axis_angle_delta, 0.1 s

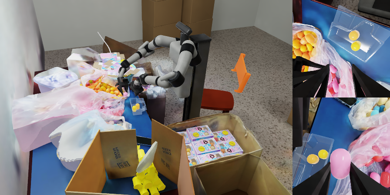R 410 -113 156, -2 71 -71, 100 6 4, 31. L 341 -63 180, 5 -41 -91, -25 88 -41, 40. Camera 856 1552 1296, -29 -77 -56, -94 35 0

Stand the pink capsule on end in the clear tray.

right position: -2.2 -0.5 0.3; rotation: 0.94 0.31 0.13 3.7; gripper: 2.5
left position: 1.4 1.3 1.4; rotation: -0.66 -0.46 -0.60 4.9; gripper: 4.0
